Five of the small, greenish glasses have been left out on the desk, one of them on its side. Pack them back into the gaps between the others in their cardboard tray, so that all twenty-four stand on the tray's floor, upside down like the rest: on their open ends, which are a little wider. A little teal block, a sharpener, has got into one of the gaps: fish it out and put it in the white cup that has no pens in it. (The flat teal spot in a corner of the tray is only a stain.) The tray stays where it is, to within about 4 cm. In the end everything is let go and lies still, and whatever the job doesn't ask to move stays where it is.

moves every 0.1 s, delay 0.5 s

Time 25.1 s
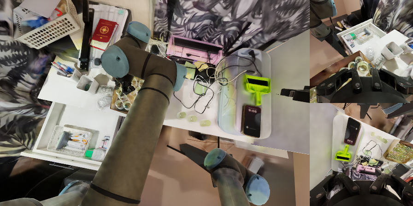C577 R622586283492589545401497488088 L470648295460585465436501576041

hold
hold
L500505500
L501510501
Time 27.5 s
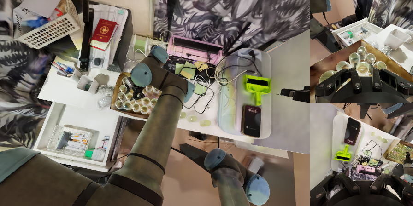C577 R622586283492589545401497488088 L476667294451580466442500582048

L484453490508500488540
L471454481511500485540
L460456474513500482539
L459458474513500482527
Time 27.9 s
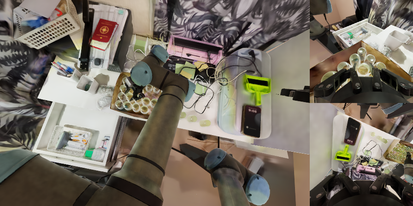C577 R622586283492589545401497488088 L476664294451580466443500582048

L459460473512500482514
L459460473512500482500
L459460473513500482500
L459460474513500481500
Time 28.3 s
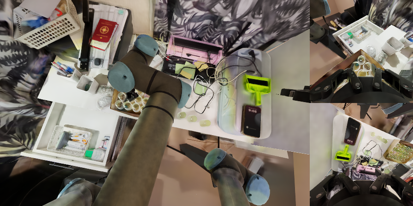C577 R622586283492589545401497488088 L469648290463590475443500582068

L475474483508500488500
L490489493503500495500
hold
hold
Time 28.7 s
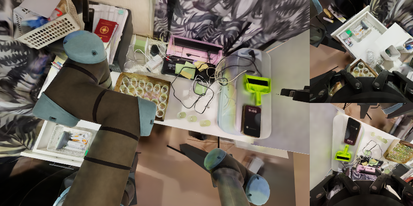C577 R622586283492589545401497488088 L454633280485598490443500582088

hold
R497511501498498500500
R489542501493494499500
R475583498487487497500
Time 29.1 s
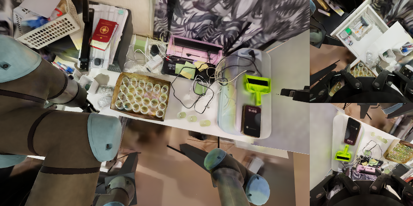C577 R622586283492589545401497488088 L446625274499600499443500582088

R460617488482481495500
R450634472479477492500
R447636454479475490500
R453622442481476489500
R465595441485480490500
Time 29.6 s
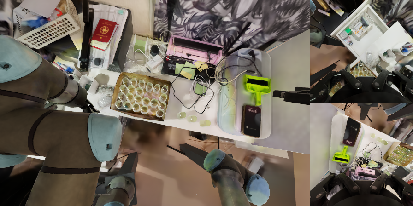C577 R619595283490591539402497483088 L446625274498600499443500582088

R480559457490487493500
R492525480496494497500
R498506496
hold
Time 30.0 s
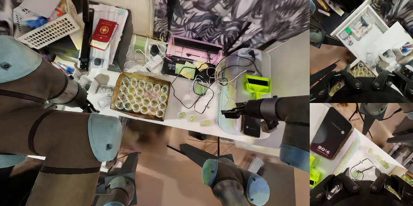C577 R602642271493599512410499456088 L446625274498600499443500582088

hold
hold
R500505499499500500474
R499510498500500500474
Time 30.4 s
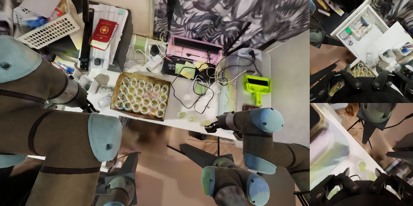C577 R595663257500600500418500443088 L446625274498600499443500582088

R499513498500500500475
R499512498500500500491
R500512499
R500513499
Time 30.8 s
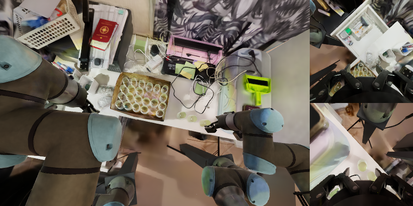C577 R595663257500600500418500443087 L446625274498600499443500582088

R500513500
R500513500
R500509500500500500460
R500506500500500500460
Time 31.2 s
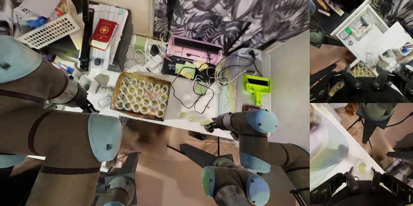C577 R594667257500600500418500443062 L446625274498600499443500582088

R500502500500500500460
R500501500500500500460
R500493499500500500461
R500486499500500500461
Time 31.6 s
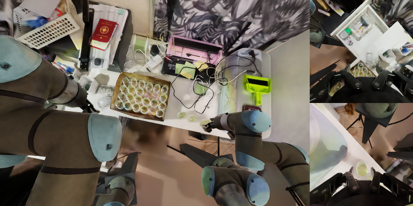C577 R594671257500600500418500443062 L446625274498600499443500582088

R496470503500500500461
R491461505
R481450510
R474447513
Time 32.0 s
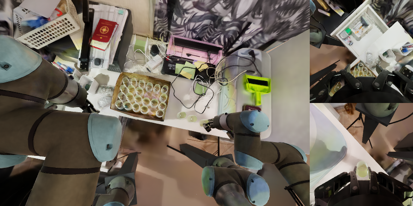C577 R594673257500600500418500443039 L446625274498600499443500582088

R480465510
R492486504
hold
hold
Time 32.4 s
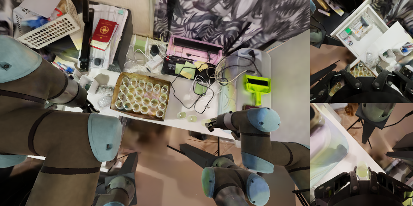C577 R592662258500600500418500443039 L446625274498600499443500582088

hold
R497498504
R488492516
R474484533
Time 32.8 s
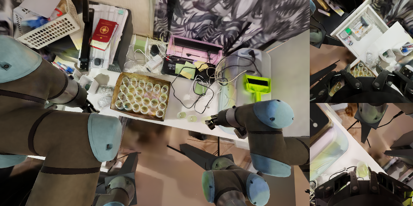C577 R586651261500600500418500443039 L446625274498600499443500582088

R458479549
R441479558
R423485563
R407493561
R395503554
R389512543
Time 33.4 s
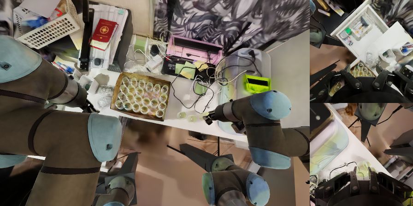C577 R582648266500600500418500443039 L446625274498600499443500582088

R391520530
R402523517
R422521508
R450515502
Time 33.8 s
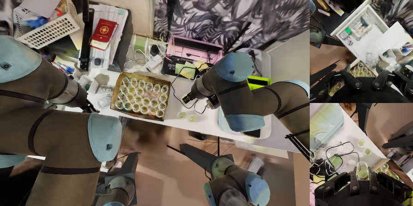C577 R551642291500600500418500443039 L446625274498600499443500582088

R478507500
R495502499
hold
hold
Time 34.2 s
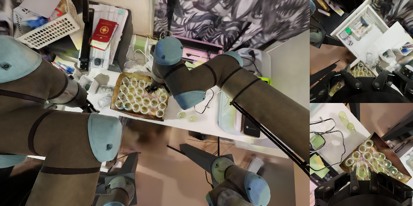C577 R513649301500600500418500443039 L446625274498600499443500582088

hold
R500505501
R501510502
R501514501
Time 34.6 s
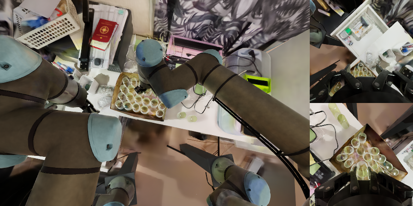C577 R504652301500600500418500443039 L446625274498600499443500582088

R502515501
R501515500
R501515501
R500515500
R500515500
R500515500
R500515500
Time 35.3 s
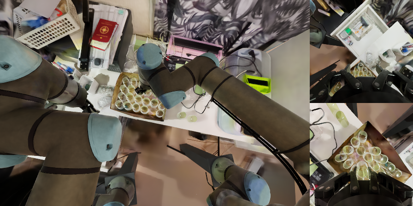C577 R504656301500600500418500443039 L446625274498600499443500582088

R500515500
R501515500
R501515500
R500515500
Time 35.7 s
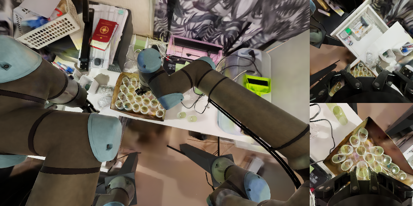C577 R504661302500600500418500443039 L446625274498600499443500582088

R500512501500500500514
R500508500500500500508
R501503500500500500508
hold
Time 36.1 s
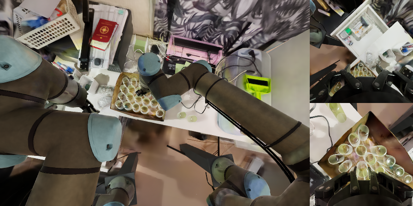C577 R504667302500600500418500443039 L446625274498600499443500582088

R500493500
R500486500
R502469500
R503458499
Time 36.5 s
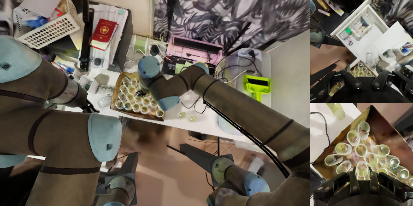C577 R504670302500600500418500443046 L446625274498600499443500582088

R519453490500500500515
R533456482500500500515
R528473485500500500514
R512488495
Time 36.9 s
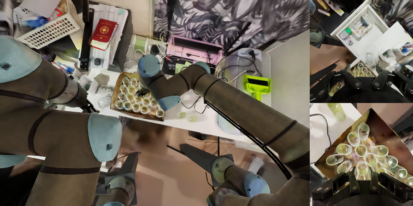C577 R504667301500600500418500443047 L446625274498600499443500582088

hold
hold
hold
R506500499
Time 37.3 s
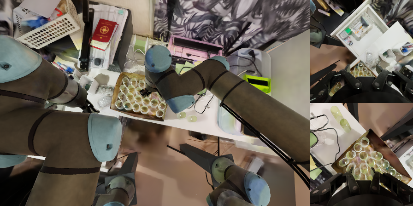C577 R512652297500600500418500443062 L446625274498600499443500582088

R522500496
R545501490
R566501483
R578505474
R584509465
R583514457
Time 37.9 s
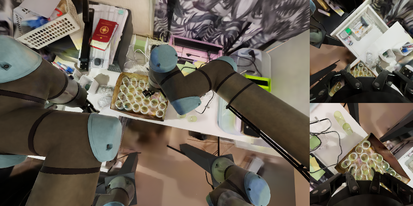C577 R515651296500600500418500443062 L446625274498600499443500582088

R577518452
R566522450
R552523453
R538519462
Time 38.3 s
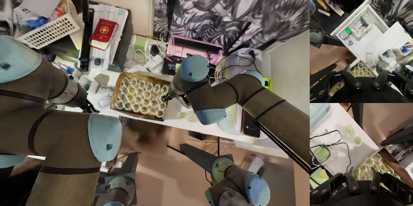C577 R535652291500600499418500443062 L446625274498600499443500582088

R522512476
R509505490
R502502498
hold
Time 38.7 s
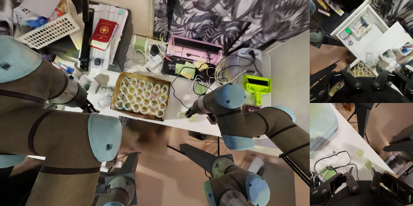C577 R566659272500600499418500443062 L446625274498600499443500582088

hold
hold
hold
R499505499
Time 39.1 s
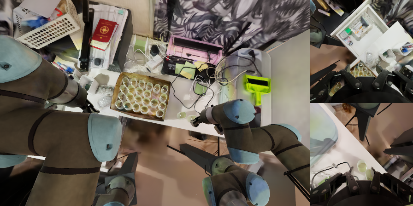C577 R574663264500600500418500443062 L446625274498600499443500582088

R499509500
R499512500
R499512500
R499513499
R499513499
R499513500
R499512500
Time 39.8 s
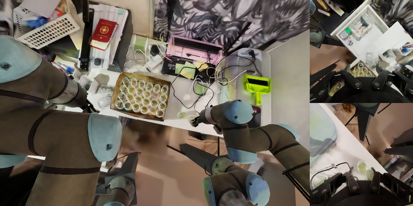C577 R574666264500600500418500443062 L446625274498600499443500582088

R499509500500500500460
R499506499500500500460
R499502499500500500460
R500501499500500500460
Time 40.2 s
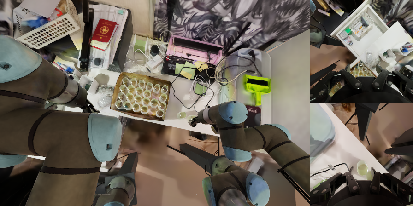C577 R574670264500600500418500443062 L446625274498600499443500582088

R500493499500500500461
R500486499500500500461
R500469500500500500461
R499459501
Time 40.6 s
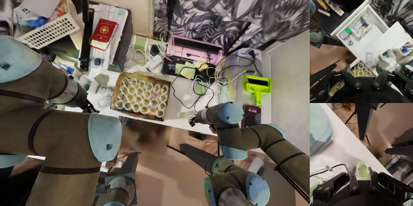C577 R574673264500600500418500443042 L446625274498600499443500582088

R495445504
R490440507
R492459506
R496483502
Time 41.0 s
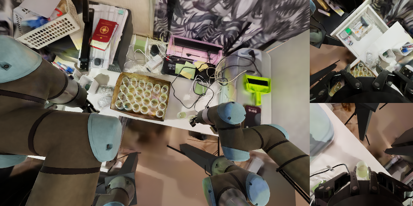C577 R574670263500600500418500443039 L446625274498600499443500582088

hold
hold
hold
R495498505
